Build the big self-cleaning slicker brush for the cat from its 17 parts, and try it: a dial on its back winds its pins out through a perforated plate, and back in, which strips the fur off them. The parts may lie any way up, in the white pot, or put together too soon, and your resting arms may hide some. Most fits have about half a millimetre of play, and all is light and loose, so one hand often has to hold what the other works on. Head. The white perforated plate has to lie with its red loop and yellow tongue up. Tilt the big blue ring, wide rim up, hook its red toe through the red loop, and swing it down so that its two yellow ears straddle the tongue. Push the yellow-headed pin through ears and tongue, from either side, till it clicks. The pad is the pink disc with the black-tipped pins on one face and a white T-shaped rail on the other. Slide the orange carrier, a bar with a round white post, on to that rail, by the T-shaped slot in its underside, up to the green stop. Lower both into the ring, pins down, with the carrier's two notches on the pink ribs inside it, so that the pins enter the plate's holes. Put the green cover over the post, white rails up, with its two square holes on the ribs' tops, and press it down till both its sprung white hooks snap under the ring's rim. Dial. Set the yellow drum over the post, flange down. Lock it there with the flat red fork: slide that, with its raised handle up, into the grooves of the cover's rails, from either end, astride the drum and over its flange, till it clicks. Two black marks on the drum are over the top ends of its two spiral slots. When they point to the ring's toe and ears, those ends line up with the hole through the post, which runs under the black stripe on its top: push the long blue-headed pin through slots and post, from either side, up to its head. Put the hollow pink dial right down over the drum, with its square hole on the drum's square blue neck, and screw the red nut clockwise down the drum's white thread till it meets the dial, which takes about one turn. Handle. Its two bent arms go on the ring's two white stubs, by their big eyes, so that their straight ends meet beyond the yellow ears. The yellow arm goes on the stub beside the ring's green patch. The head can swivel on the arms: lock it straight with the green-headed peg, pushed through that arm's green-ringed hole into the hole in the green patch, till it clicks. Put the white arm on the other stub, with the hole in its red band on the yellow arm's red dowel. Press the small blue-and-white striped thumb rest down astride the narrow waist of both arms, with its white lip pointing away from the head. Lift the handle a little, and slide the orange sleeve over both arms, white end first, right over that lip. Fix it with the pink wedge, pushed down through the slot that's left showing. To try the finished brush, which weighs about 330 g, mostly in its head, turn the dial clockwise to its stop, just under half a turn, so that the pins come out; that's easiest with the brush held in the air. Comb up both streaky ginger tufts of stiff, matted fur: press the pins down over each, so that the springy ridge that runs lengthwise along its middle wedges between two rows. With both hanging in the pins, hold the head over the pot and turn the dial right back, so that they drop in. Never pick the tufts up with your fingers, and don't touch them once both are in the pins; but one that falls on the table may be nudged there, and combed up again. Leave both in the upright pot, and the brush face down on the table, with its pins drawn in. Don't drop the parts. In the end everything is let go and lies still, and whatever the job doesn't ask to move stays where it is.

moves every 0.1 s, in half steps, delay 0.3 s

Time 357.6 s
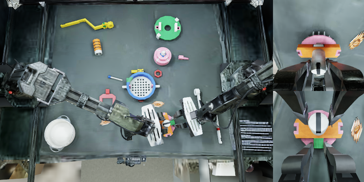C576 R542742273453588488475500597019 L534735271548587512525500403029

R510524507503500492490
R508522506503500495490
R510524507505500493490
R511524505505500493490
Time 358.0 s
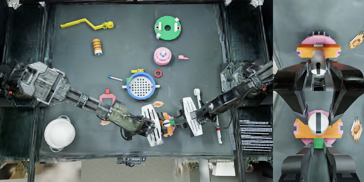C576 R542742273453588488475500597019 L534735271548587512525500403029

R511522505505500493490
R510522507503500495490
R510524507505500493490
R510524507505500493490
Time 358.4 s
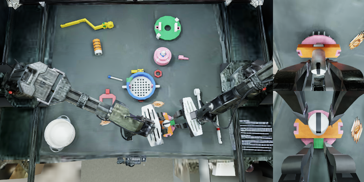C576 R542742273453588488475500597019 L533735271548587512525500403029

R510524507503500492490
R510524507505500493514
R510522507505500493512
R510524507505500493510
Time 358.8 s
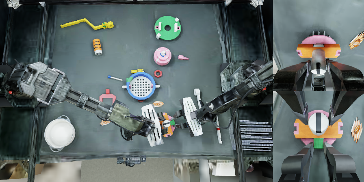C576 R542742273453588488475500597019 L534735271548587512525499403029

R510524507503500492500
R510524507505500493500
R510524507505502493500
R510524507503500495500
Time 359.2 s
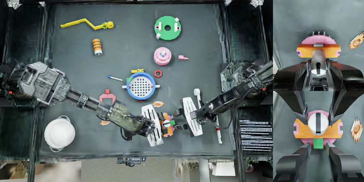C576 R542742273453588488475500597030 L534735271548587512525499403029

R510522507503500495500
R512524508505500493500
R514526507505500493500
R514528507504500491500
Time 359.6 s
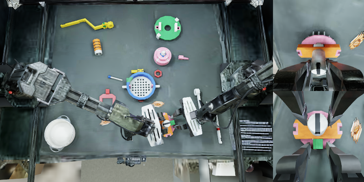C576 R541742273453587488475500597030 L534735271548587512525499403029

R514526507503500492500
R514526507503500492500
R512524508505500493500
R513526509505500493500
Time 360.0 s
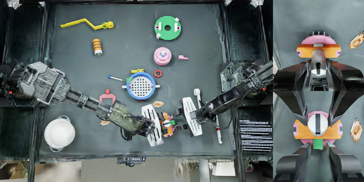C576 R542742273453587488475500597030 L534735271548587512525499403029

R513526509505500493500
R513526509505500493500
R513526509506502492500
R514526507504502491500
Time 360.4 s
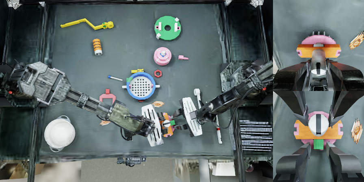C576 R541742273453587488475500597030 L534735271548587512525499403029

R514524507503500492500
R512526508505500493500
R512524508505500493500
R512524508505500493500
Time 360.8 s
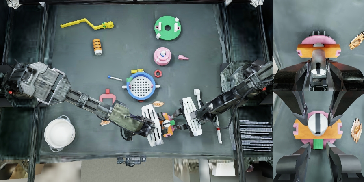C576 R542742273453588488476500597030 L534735271548587512525499403029

R512524508505500493500
R514526507505500493500
R512524508505500493500
R514524507505500493500
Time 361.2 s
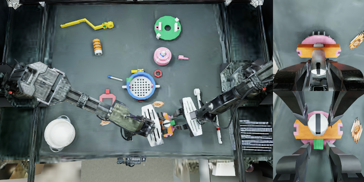C576 R542742273453587488476500597030 L534735271548587512525499403029

R513526509505500493500
R513526509505500493500
R514526507506500492500
R514526507504500491500
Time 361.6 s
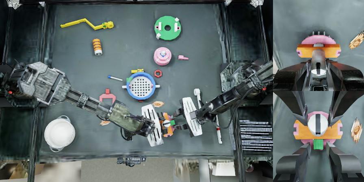C576 R541742273453587488476500597030 L534735271548587512525499403029

R513526509503500492500
R512524508505500493500
R512524508505500493500
R512524508505502493500
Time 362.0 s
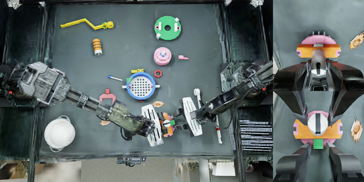C576 R542742273453588488475500597030 L534735271548587512525499403029

R512524508505500493500
R520490509503502492500
R532460510503502492500
R540452498492518490500
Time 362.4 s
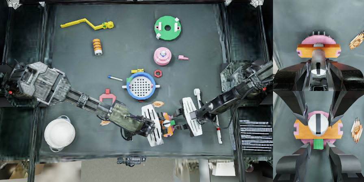C576 R542742273453587488475500597030 L534735271548587512525499403029

R546464483486530485500
R547480474483536483500
R544486472480536484500
R545490470480536484500
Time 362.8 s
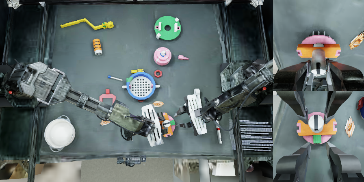C576 R546733273454588489484504599030 L534735271548587512525499403029

R545490470483536483500
R548490470484536481500
R549490471484534481500
R551490472484534481500
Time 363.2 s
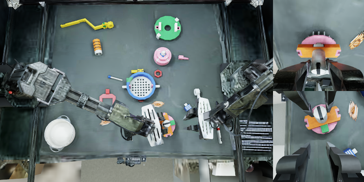C576 R553728269458590486508518598030 L534735271548587512525499403029

R555490473485534480500
R557490474485534480500
R561492474486536478500
R563490476486536478500
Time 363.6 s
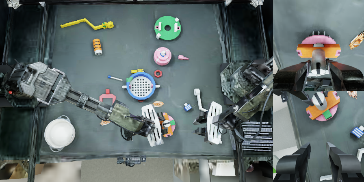C576 R561723264464592484531528591030 L534735271548587512525499403029

R564490478487534476500
R567488481487534476500
R570488480488536475500
R574488481491534474500
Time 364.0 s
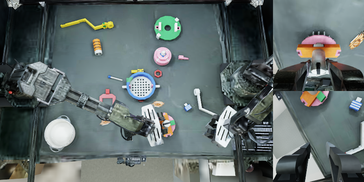C576 R571719261470594482554532578030 L534735271548587512525499403029

R576486485491534474500
R578484489494534474500
R582484491495534472500
R579484494497530473500
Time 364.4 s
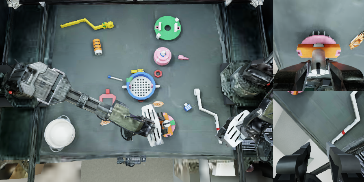C576 R582714259479595479574530560030 L534735271548587512525499403029

R569486495500526476500
R558488497500522478500
R538498495502512487500
R531500497504510488500
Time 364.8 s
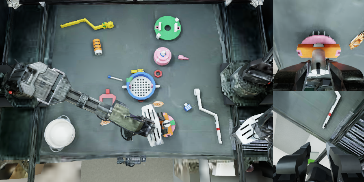C576 R595710259488597478588521542030 L534735271548587512525499403029

R529500496504510488500
R529500496504510488500
R528502495504508491500
R525502495504508491500
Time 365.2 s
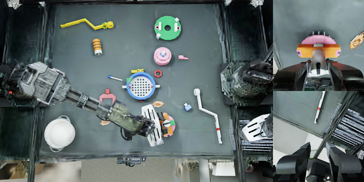C576 R600708260493597478593515535030 L534735271548587512525499403029

R523504494504506491500
R522504493503506492500
R522502493503506492500
R519504494505504493500
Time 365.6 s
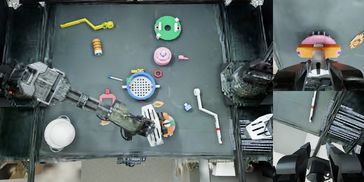C576 R604706260495597478595511530030 L534735271548587512525499403029

R512508494503502495500
R510508492
R507510493
R507512493505500496500
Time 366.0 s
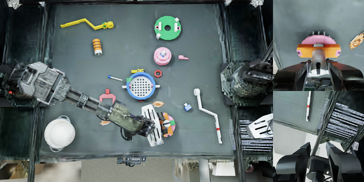C576 R606705260497597477596509527030 L534735271548587512525499403029

R506512492505500496500
R506510492505500496500
R505512493507500497500
R505512493507500497500
R506510492
R505512493505500496500
R506512492
R503512492
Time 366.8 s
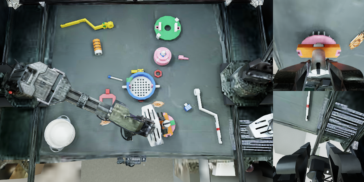C576 R606705260497597477596509526030 L534735271548587512525499403029

R503512492507498497500
R503512492
R503512492507500497500
R503512492
R503512492
R503512492
R503512492
R503512492
R502514494
R503512492
R505510493
R505508493
R503508495
R503508495
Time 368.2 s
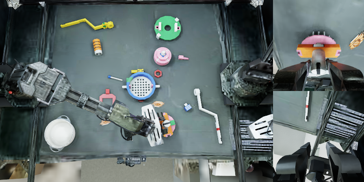C576 R606706260497598479596508527030 L534735271548587512525499403029

R503508495 L500462500
R503508495 L500422500
R503508495 L499400504496490499490
R505506493 L502388511488480496490
R505506493 L499420519482470497490
R503508495 L499448526480462498490
